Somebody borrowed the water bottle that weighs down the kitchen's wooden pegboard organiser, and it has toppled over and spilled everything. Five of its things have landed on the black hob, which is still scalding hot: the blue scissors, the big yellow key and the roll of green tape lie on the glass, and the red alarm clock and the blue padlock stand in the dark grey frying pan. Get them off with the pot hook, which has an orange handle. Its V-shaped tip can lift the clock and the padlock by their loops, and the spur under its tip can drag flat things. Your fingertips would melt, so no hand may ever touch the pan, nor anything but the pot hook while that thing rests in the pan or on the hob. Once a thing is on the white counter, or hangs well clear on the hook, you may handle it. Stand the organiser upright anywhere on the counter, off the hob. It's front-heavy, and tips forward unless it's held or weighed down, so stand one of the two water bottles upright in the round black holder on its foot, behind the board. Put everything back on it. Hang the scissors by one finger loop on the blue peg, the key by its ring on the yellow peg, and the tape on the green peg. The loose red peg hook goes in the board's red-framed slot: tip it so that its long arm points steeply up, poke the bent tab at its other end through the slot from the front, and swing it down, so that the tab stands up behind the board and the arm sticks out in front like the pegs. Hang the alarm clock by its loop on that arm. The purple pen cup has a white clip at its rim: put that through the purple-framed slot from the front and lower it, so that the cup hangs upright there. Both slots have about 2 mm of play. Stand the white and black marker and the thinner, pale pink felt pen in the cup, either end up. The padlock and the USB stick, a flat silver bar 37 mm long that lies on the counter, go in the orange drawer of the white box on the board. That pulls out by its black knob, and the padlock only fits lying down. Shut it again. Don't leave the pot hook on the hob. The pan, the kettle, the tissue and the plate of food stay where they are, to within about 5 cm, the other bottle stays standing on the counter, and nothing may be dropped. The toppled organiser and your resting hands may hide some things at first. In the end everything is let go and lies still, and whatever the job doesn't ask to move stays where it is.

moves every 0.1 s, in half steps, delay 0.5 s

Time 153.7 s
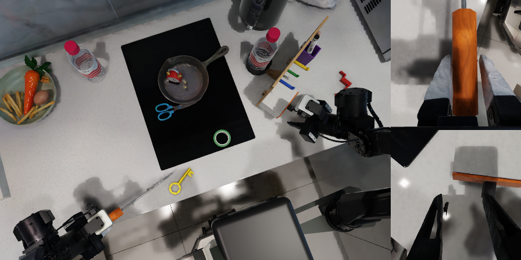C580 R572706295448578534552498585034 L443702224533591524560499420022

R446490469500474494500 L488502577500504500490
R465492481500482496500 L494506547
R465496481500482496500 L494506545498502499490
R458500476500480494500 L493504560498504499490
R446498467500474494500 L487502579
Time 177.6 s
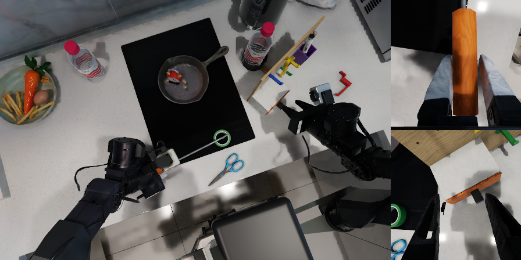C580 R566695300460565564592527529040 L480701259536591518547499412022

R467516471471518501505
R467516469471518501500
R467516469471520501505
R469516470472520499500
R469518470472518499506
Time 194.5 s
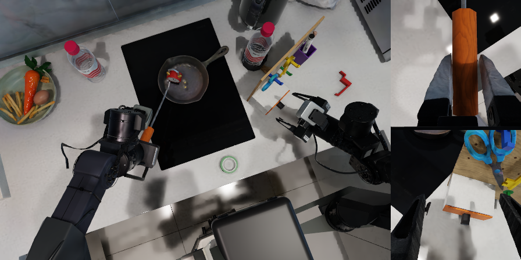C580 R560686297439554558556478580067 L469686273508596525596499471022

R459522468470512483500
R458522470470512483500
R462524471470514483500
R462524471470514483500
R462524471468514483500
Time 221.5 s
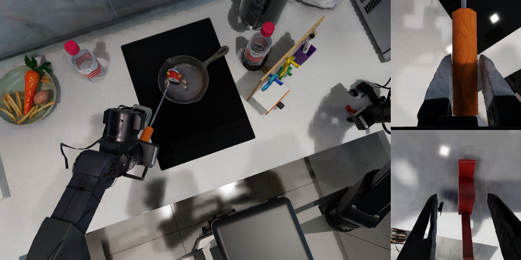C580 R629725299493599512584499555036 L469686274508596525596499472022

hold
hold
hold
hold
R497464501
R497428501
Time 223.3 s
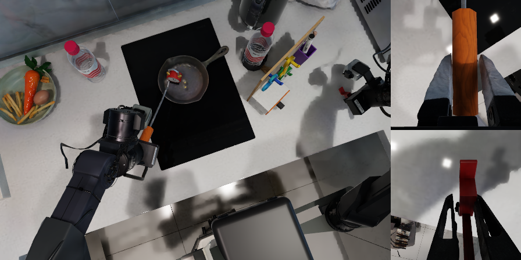C580 R613705308486597518581501559014 L469686273508596525596499472022

R438458539510492506490
R439456538510490506490
R444460537510490506490
R464474524507494505490
R470478520505496504490
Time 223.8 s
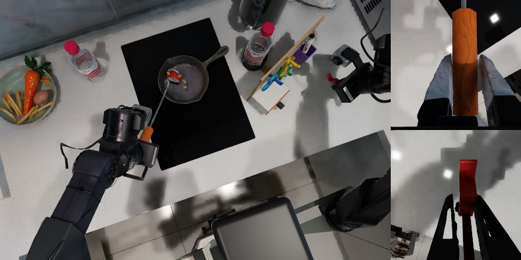C580 R600697316480595523578501563014 L469686273508596525596499472022

R471482518503496503490
R470480520506496502490
R476482516504498502490
R482486512503496503490
R485488511
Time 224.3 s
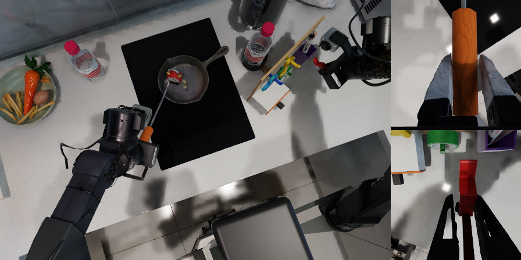C580 R588688324474592529574500567014 L469686273508596525596499472022

R485490509
R485490509504498502490
R485490509
R488490508
R491492507
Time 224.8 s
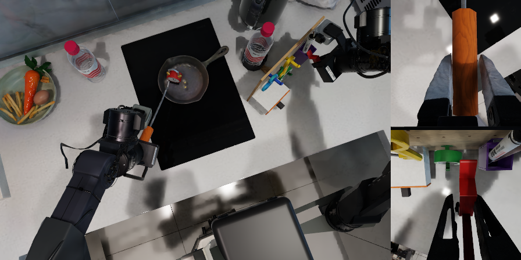C580 R583685327472591531573499569014 L469686273508596525596499472022

R496496505
hold
hold
hold
hold
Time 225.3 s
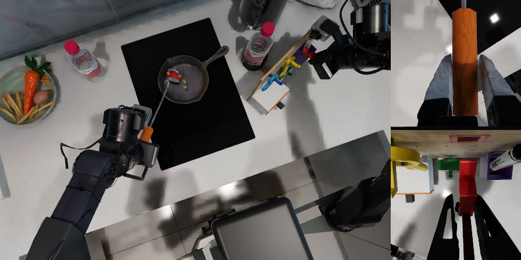C580 R580683329470590532572499569014 L469686273508596525596499472022

hold
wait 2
R497500501
R494502504498498499490
R493504506496496500490
R492504508
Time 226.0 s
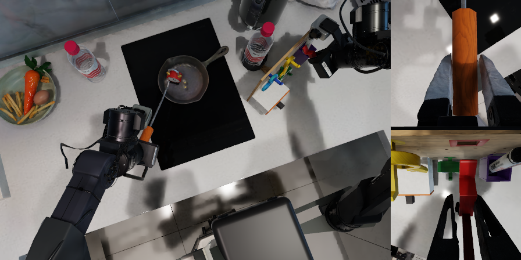C580 R580683329470590532572499570014 L469686273508596525596499472022

R495502507
hold
hold
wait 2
R497500503496500498490
R493498506494500498490
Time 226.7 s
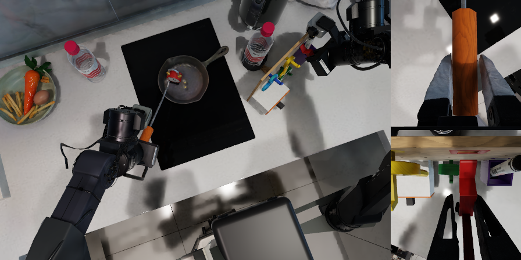C580 R579683330470591529571500571014 L469686273508596525596499472022

R491496511
R491496511
R492496508
R497498503
hold
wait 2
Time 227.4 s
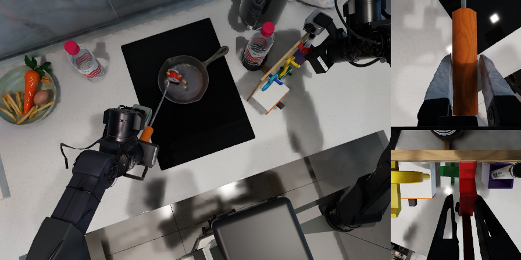C580 R577683332471592527571502571014 L469686273508596525596499472022

R496496505
R492494510501502498490
R488496513507502505490
R489498511514500512490
R494504504517500518490
R498504499517500518490
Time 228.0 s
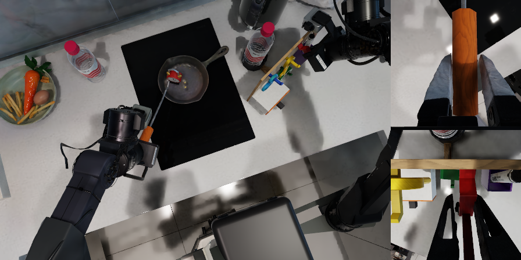C580 R577682332471592527571502571014 L469686273508596525596499472022

R503506499518500518490
R500506500518500518490
R503506499518502518490
R500506500518502518490
R503506499519502517490
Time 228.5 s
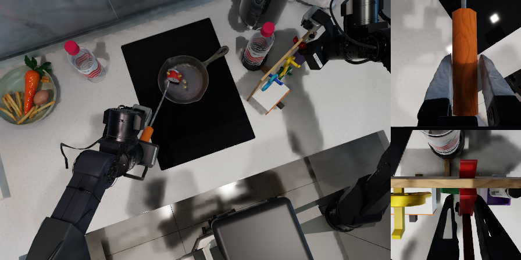C580 R574682335463586535571501571014 L469686273508596525596499472022

R501506498519500517490
R501506498518500518490
R500506500517500518490
R502508501517500518490
R500508500518500518490
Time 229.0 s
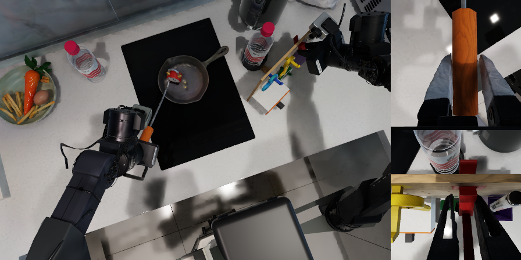C580 R573683336450572549571501571014 L469686273508596525596499472022

R500508500518500518490
R501508498519500517490
R503510499519500517490
R501512498517500518490
R503510499509500510490
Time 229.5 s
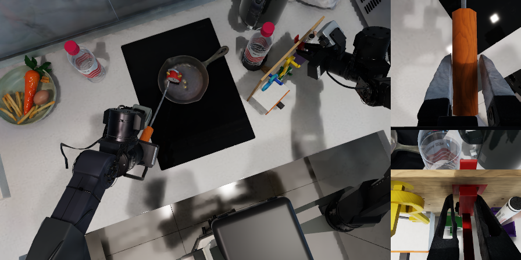C580 R572683337439553559570501571014 L469686273508596525596499472022

R503510499
hold
hold
hold
R501498498502500501522 L504506512
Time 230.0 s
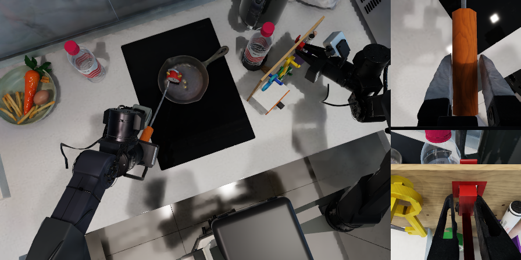C580 R571684337433533566570501571014 L469686273508596525596499472022

R501498498500500500522 L506512526
R501500498500500500517 L510516534
L510518532
L509514530
L509508530
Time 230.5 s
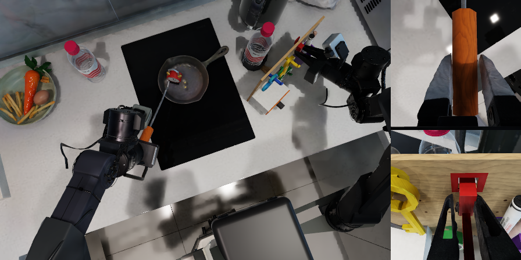C580 R571686338433533566570501571016 L469686274508596525596499472022

R522498479 L509500525
R542494457 L508496523
R542494461498502499500 L507496516
R542490461 L505494513
R546488452 L505490513502500501490
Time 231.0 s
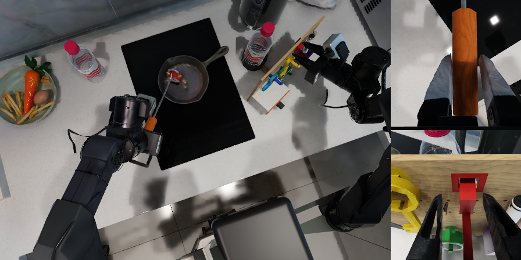C580 R571686337433533566570501571035 L471688281508596525596499472022

R538490461 L504490510
R513494453502492496500 L503482503504500500490
R494494437502478496500 L502474496507500499490
R493496449499484497500 L501474498507500499490
R485498453499484497507 L499464497510500498490
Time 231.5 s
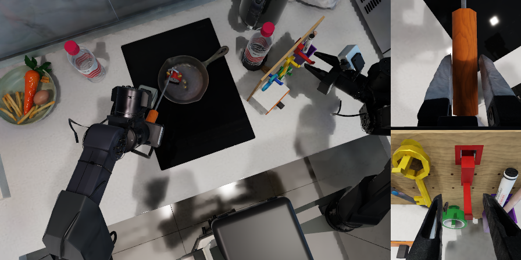C580 R580684328432533565570502572035 L472687285508596525596499472022

R472500441500476496507 L500460496508500497490
R475500446497478497500 L502458496510500498490
R469498448499476497505 L501452498510500498490
R462498441500470496500 L502446496510500498490
R471496460499478497500 L501458498510500498490
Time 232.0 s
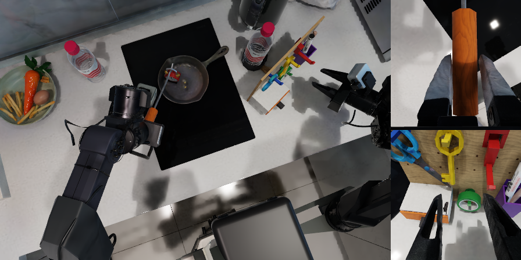C580 R581683316425534557561500579036 L472683285508596528596500472022

R470494468499476497500 L501474503507500499490
R460496460502468496500 L501488503
R453496452497464497508 L501496503
R450498453498462495508 L503496503
R448498457498462495508 L503496503
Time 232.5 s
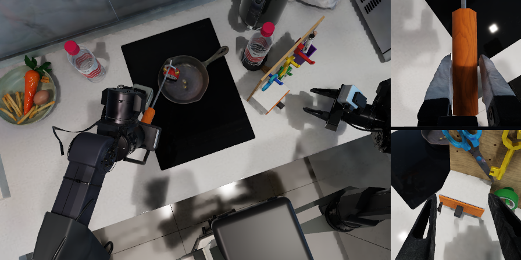C580 R574684301416538539542499591045 L471675283510594532596500472022

R447498456498462495500 L503496503
R446500458498462495506 L503496503
R445498460500460496500
R442500463500460496506
R442500463498460495505
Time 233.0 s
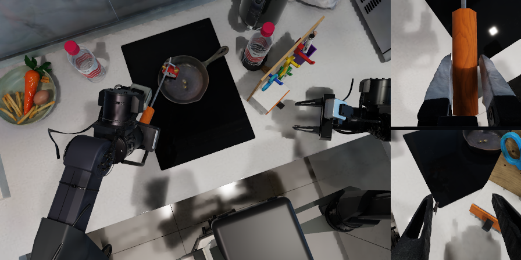C580 R564683290410541514514496599053 L471673283510594533596500472022

R436500465500460496507
R431500467500462496505
R427500472500462496506
R431500478500468496500
R440500484499474497500
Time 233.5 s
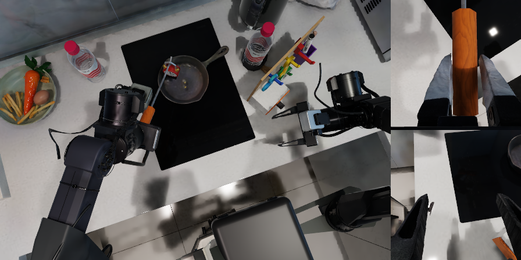C580 R551683280412545484481497598063 L472672283510594534596500472022

R451498486499478497500
R461500490501484498500
R468500493501488498500
R475500492501488498500
R478502495500490500500
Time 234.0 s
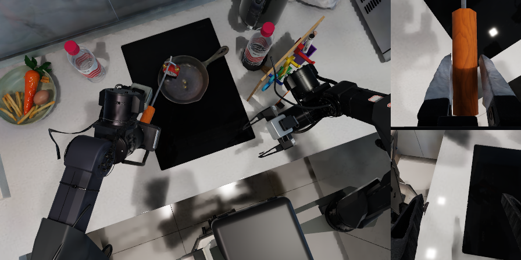C580 R535683274422549460453499588071 L472672284510594534596500472022

R480502496500492500500
R483502495501494498500
R484500496501494498500
R484500496501492498500
R489500495
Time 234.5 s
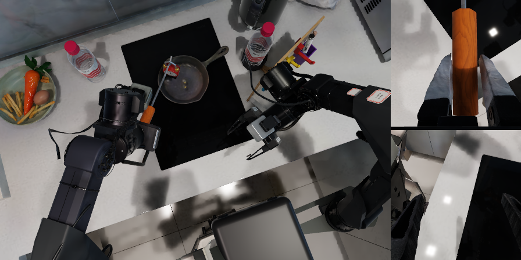C580 R527683272429550451443500582072 L472672284510594534596500472022

R493500497
hold
hold
hold
hold
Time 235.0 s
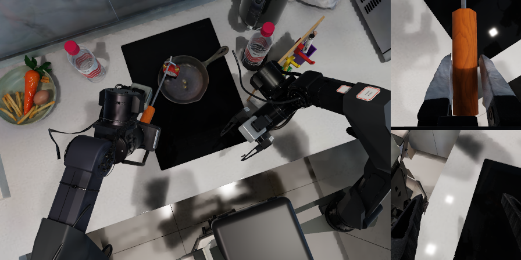C580 R524683271432550447439500579072 L472672284510594534596500472022

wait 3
L500498478501506498490
L500494459501512498490
L500488433500520500490
L503486424500522500490
L502486447500514500490
L502488447498516499490
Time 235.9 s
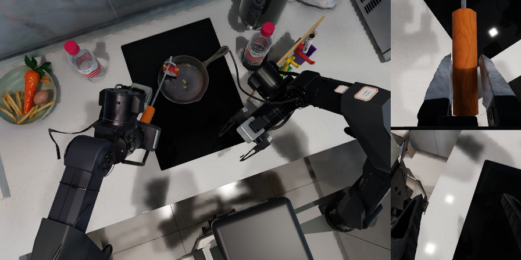C580 R523683271432551447438500579072 L472672284510593535596500472022

L504492437498522499490
L501494444498516499490
L503490445501516498490
L506490433500522500490
L506492444500518500490
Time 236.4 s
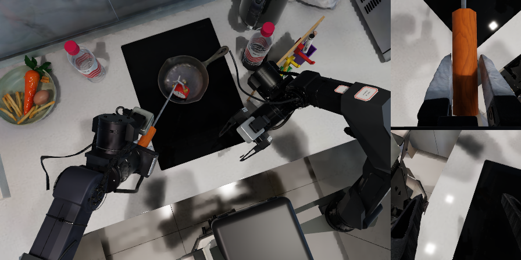C580 R523683271432551447438500579072 L472670271515593533591500459022

L506490444498518499490
L509490437498524499490
L507494447498518499490
L505494450498516499490
L507496451498518499490
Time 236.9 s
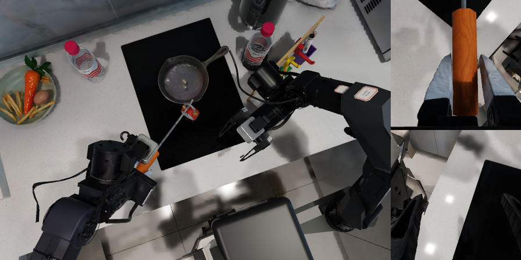C580 R523683271432551447438500579072 L473668257520593530583500445022

L509496452498516499490
L508496460500514500490
L505498467497512501490
L503500473497510501490
L503502477497508501490
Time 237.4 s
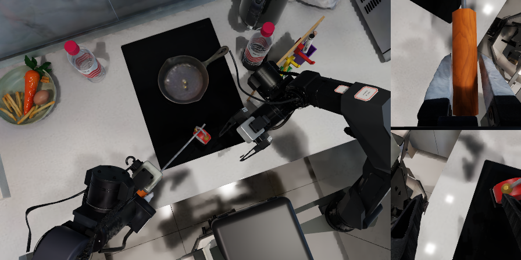C580 R523683271432551447438500579072 L474666245524593527574500433022

L504502480498508499490
L504502480497508501490
L504500480497508501490
L503502482497508501490
L501504487
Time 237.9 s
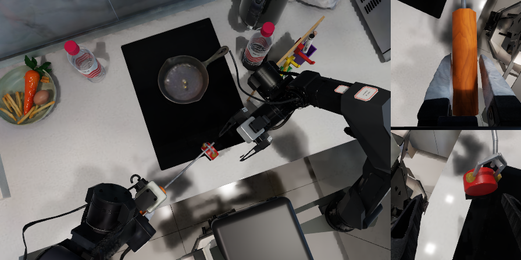C580 R523683271432551447438500579072 L476664238527593524568500426022

L499504491
L500504494
L500506496
L500504496
L500506496
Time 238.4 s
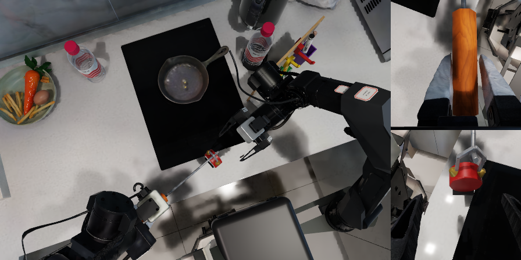C580 R523683271432551447438500579072 L477663235528593523564500423022

L499504497
hold
hold
hold
hold
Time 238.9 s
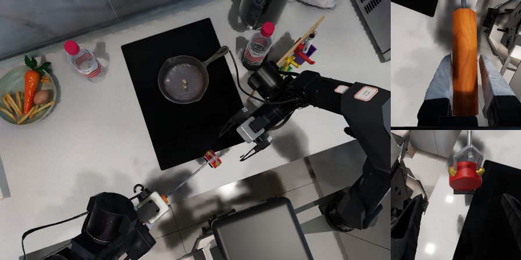C580 R523683271432551447438500579072 L477663234528593523563500423022

R486516488
R471530475
R468538467
R471534471
R479526478
R483520482
R485518485
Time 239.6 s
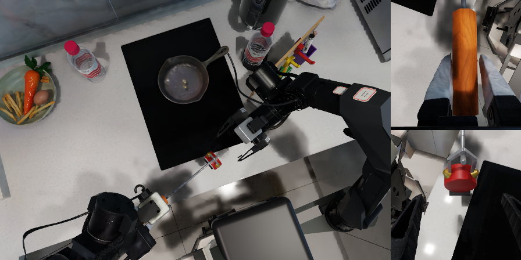C580 R521684270432551447439499579072 L477664234528593522563499422022

R486516486
R493510491
R495508491
R492508492
R491510490
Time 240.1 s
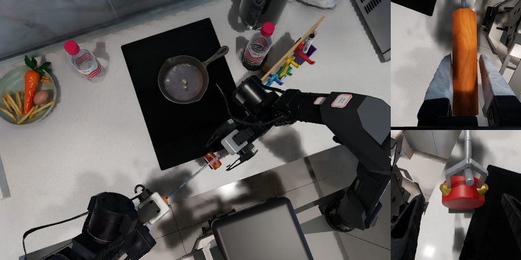C580 R515691265432551447438500579072 L477664234528593522563499422022

R491510490
R492510492
R495506496500500500460
R499502497500500500460
R501500498500500500460
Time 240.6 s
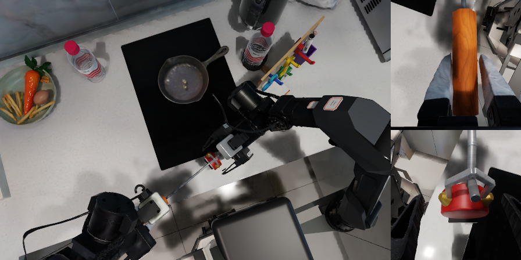C580 R513693263432551447438500579072 L477664234528593522563499422022

R500500500500500500460
R500500500500500500460
R500500500499500502460
hold
hold
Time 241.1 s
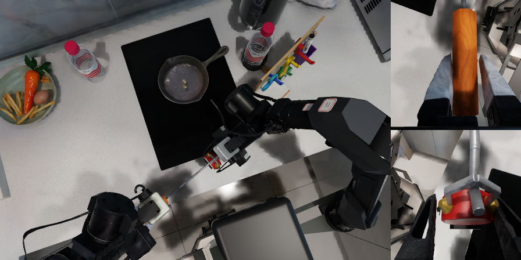C580 R511695262432551447438500579046 L477664234528593522563499422022

hold
hold
L495504496498500506490
L489506491494500508490
L475510481495500507490
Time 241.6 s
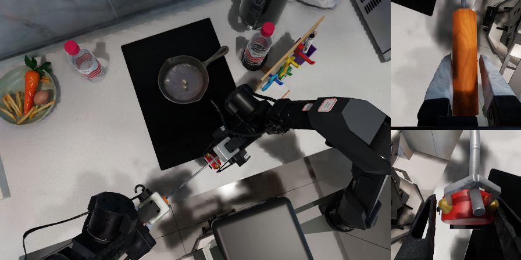C580 R511695262432551447438499579046 L477664234528593522563499422022

L466510473
L450508460501498498490
L442506452504498495490
L438524466507490494490
L438540483509484493490
L456534491505486498490
L462542502503482497490
